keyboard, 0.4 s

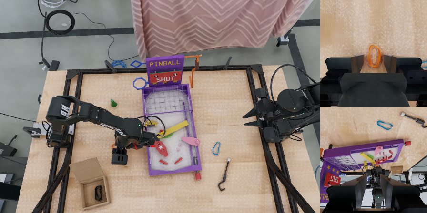R 299 777 313, -72 70 0, 0 0 -100, 24. L -206 983 279, -41 91 1, 4 1 100, 38. Camera 997, -2 90 43, 100 2 0

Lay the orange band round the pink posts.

L> a1 x6
